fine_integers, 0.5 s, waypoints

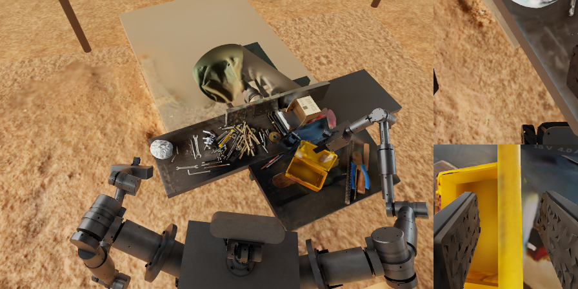R 555 -349 130, -7 55 -83, 86 -38 -33, 33. L 365 447 119, 56 1 -83, 2 -100 0, 78. Camera -171 41 1240, 53 6 -85, 11 -99 0
55485,-34857,13048,-22230,-13162,-3128,3288,36482,44744,11929,-29997,-249,-9259,7800

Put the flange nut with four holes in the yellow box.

55512,-34916,15856,-22333,-13146,-3239,3838,36485,44777,11936,-29985,-255,-9260,7800
